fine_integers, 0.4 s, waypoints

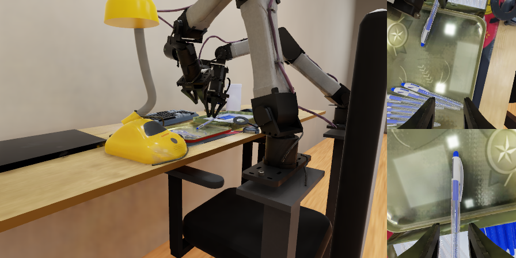R 411 -3 55, 3 23 -97, 98 -21 -3, 26. L 356 140 123, 8 -48 -87, -98 -20 2, 27. Camera -182 794 198, 64 -74 -20, -76 -66 0
41136,-306,5492,-23129,-18558,-2474,2597,35648,14022,12339,21395,-17337,5340,2656

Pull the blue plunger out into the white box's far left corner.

40846,-163,3691,-23115,-18521,-2500,2684,35534,14036,12433,21378,-17362,5328,2530
